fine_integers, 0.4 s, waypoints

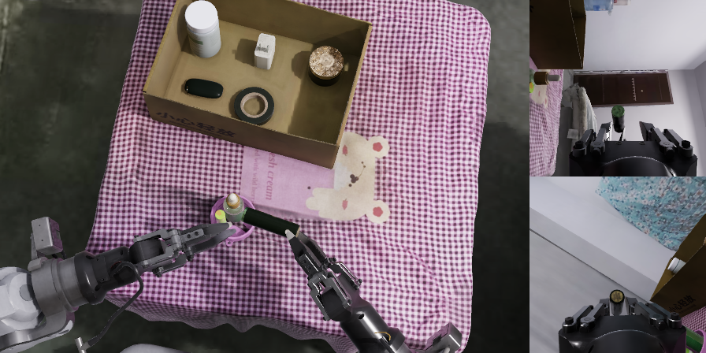R 361 -29 185, 62 75 24, 53 -17 -83, 21. L 349 59 189, 50 -86 10, -6 8 99, 39. Camera 125 -39 1172, 30 6 -95, 20 -98 0
36131,-2898,18458,-14052,1003,-10353,2053,34889,5929,18893,14360,3789,4317,3852

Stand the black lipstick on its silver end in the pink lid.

36397,-1473,17020,-17183,-1495,-10283,992,29951,12019,16357,14541,3856,4248,3908
